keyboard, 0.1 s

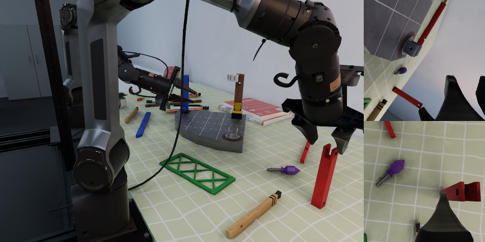R 271 189 409, 43 86 28, 57 -2 -82, 45. L 30 189 743, 94 32 -12, 34 -87 35, 23. Camera 337, 0 34 94, 100 0 0

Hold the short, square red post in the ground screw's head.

R> a1 f2 s2
